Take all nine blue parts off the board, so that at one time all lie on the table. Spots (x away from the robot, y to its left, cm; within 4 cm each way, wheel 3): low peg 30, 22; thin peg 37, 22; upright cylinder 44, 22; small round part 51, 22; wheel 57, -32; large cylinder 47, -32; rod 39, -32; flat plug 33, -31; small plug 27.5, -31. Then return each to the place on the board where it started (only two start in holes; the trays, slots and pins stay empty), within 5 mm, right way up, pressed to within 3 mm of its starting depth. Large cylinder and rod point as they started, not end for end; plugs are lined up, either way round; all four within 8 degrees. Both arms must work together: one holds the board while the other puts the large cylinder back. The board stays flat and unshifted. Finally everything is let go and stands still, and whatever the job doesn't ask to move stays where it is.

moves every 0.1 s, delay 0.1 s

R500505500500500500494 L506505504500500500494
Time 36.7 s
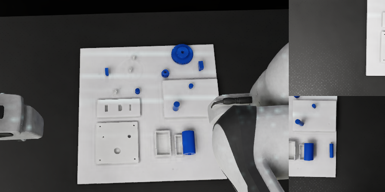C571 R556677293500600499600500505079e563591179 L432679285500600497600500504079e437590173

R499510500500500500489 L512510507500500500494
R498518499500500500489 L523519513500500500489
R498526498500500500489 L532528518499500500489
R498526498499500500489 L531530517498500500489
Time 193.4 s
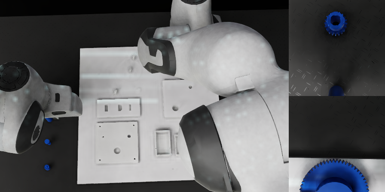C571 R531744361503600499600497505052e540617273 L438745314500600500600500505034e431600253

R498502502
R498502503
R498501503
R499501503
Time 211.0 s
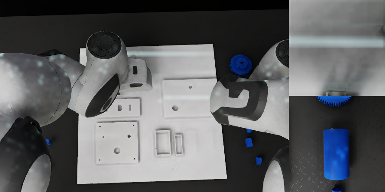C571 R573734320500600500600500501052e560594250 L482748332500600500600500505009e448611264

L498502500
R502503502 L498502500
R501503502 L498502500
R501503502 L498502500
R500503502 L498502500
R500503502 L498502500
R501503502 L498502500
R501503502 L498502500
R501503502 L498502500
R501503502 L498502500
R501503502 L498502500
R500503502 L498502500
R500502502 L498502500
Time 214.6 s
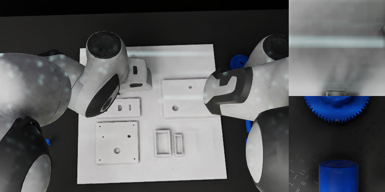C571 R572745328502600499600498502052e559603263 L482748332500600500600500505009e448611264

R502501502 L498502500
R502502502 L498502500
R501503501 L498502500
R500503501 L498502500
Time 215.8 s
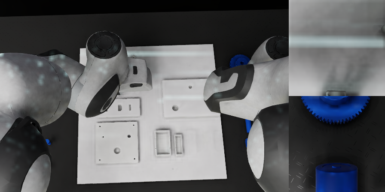C571 R573747329500600500600500503052e559604264 L482748332500600500600500505009e448611264

L498502500
L498502500
R500500500500500500494 L498502500
R500500500500500500494 L498502500
R500500500500500500489 L498502500
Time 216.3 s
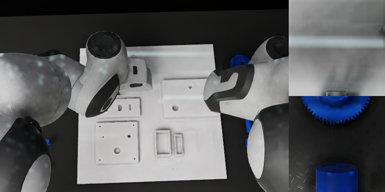C571 R573747329500600500600500503044e559604264 L482748332500600500600500505009e448611264

R500500500500500500489 L498502500
R500500500500500500489 L498502500
R500500500500500500489 L498502500
R500500500500500500494 L498502500
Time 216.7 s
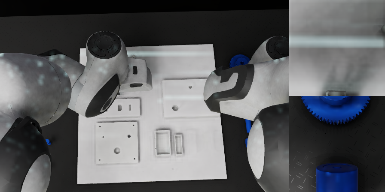C571 R573747329500600500600500503032e559604264 L482748332500600500600500505009e448611264

R500500500500500500494 L498502500
R500500500500500500494 L498502500
R500500500500500500504 L498502500
L498502500
L498502500
L498502500
L498502500
L498502500
L498502500
R499491500 L498502500
R499483499 L498502500
R489474491 L498502500
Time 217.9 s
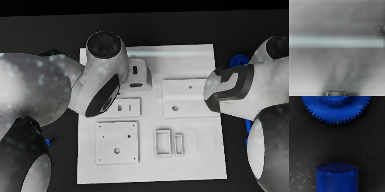C571 R573747329500600500600500503031e559604264 L482748332500600500600500505009e448611264

R478465482 L498502500
R467466472 L498502500
R458469462 L498502500
R455474456 L498502500
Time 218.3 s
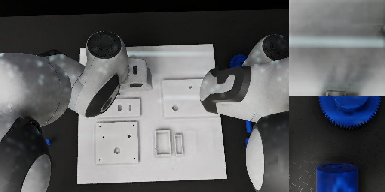C571 R568743328499600501600500504031e558601261 L482748332500600500600500505009e448611264

R457479454 L498502500
R459482455 L498502500
R462483457 L498502500
R474485466 L498502500
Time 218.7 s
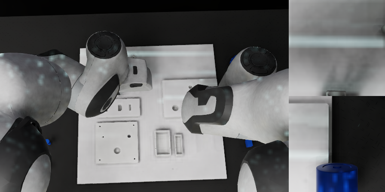C571 R555740318499600500600501503031e554596253 L482748332500600500600500505009e448611264

R473485467 L498502500
R472485466 L498502500
R466485462501502499500 L498502500
R473486468 L498502500
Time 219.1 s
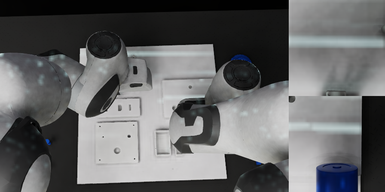C571 R546739311499600499600501503031e551594249 L482748332500600500600500505009e448611264

R471487466 L498502500
R471487466 L498502500
R472488468 L498502500
R474495470 L498502500
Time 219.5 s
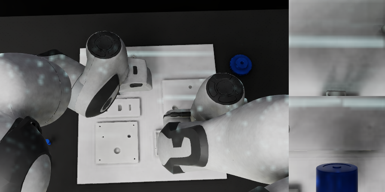C571 R538738304500600500600500502031e549593245 L482748332500600500600500505009e448611264

R479500474 L498502500
R486501479 L498502500
R493504484 L498502500
R497507488 L498502500
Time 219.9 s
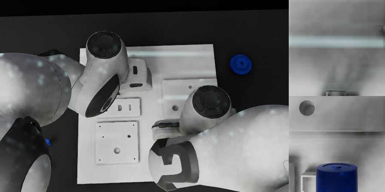C571 R532739299499600500600501503031e547592244 L482748332500600500600500505009e448611264

R499507490 L498502500
R499509491 L498502500
R500511492 L498502500
R501509493 L498502500
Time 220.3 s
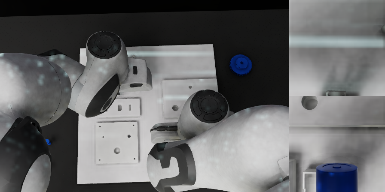C571 R532740298499600501600501503031e546593245 L482748332500600500600500505009e448611264

R501509494 L498502500
R501509495 L498502500
R501508496 L498502500
R501507496 L498502500
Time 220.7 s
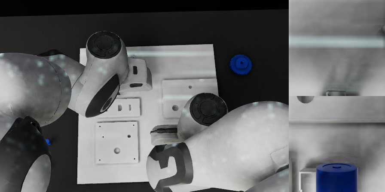C571 R532742297500600501600500502031e545594247 L482748332500600500600500505009e448611264

R501506497 L498502500
R500505497 L498502500
R500504498 L498502500
R500503498 L498502500
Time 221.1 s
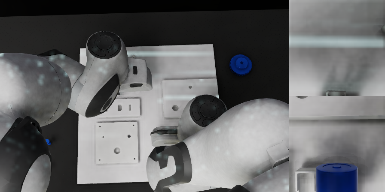C571 R532744296500600501600500502031e545595248 L482748332500600500600500505009e448611264

R500503498 L498502500
R500503498 L498502500
R500503498 L498502500
R500503499 L498502500
R500503499 L498502500
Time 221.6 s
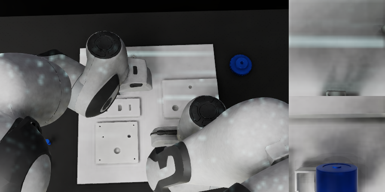C571 R532744296500600500600500502031e545595249 L482748332500600500600500505009e448611264

L498502500
L498502500
L498502500
L498502500
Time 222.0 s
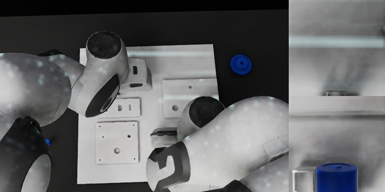C571 R532745296500600500600500502031e545596249 L482748332500600500600500505009e448611264

L498502500
L498502500
L498502500
L498502500
L498502500
R500499500500500500519 L498502500
R500499500500500500519 L498502500
R500499500500500500515 L498502500
L498502500
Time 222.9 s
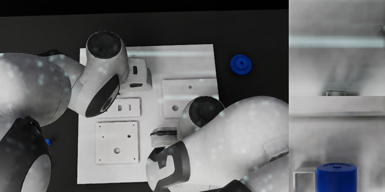C571 R532745296500600500600500502051e545595249 L482748332500600500600500505009e448611264

L498502500
L498502500
L498502500
L498502500
L498502500
L498502500
R501491500 L498502500
R501482500 L498502500
R512472501 L498502500
R521462500 L498502500
R519464498 L498502500
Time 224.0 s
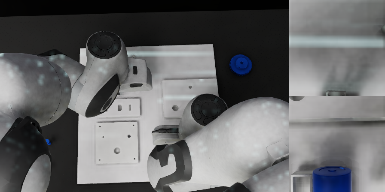C571 R534743298500600501600500501051e546594248 L482748332500600500600500505009e448611264

R528471496 L498502500
R535481493 L498502500
R542489492499497499500 L498502500
R549495493498498499500 L498502500
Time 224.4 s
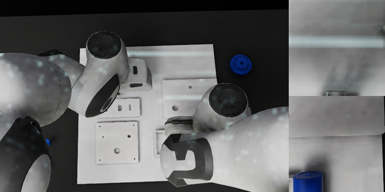C571 R542736300500600502600500500051e551591242 L482748332500600500600500505009e448611264

R551498495 L498502500
R550500496 L498502500
R535500496 L498502500
R530501496 L498502500
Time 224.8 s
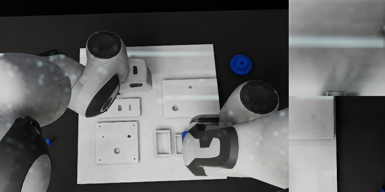C571 R557736301501600501600499501051e555590242 L482748332500600500600500505009e448611264

R525503497 L498502500
R524504498 L498502500
R523504499 L498502500
R519505500 L498502500
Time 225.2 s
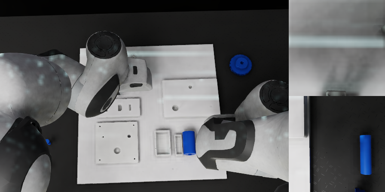C571 R565736301500600501600500502051e558591243 L482748332500600500600500505009e448611264

R515506501 L498502500
R512506501 L498502500
R511506501 L498502500
R511506501 L498502500
